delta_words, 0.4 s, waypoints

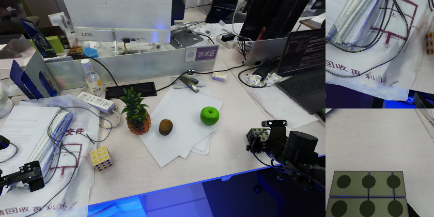R 377 567 333, -1 58 81, 100 0 2, 57. L -349 418 118, -15 91 39, 93 0 36, 87. Camera 603, 0 76 65, 100 0 0

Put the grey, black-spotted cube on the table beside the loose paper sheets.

R left 2 down 5 near 2 tipnear 1 close 12 L right 1 tipaway 0 open 1
